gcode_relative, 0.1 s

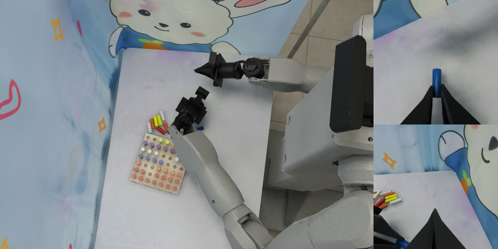R 440 -248 144, 92 0 -39, -1 -100 -2, 0. L 425 -164 54, -20 -71 -67, -92 37 -12, 12. Camera 396 278 1399, 4 -25 -97, -99 -16 0

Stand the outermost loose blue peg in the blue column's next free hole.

T2 G91 G1 X2.7 Y7.9 Z5.7 A-0.8 B-3.1 C-2.3 S0.0
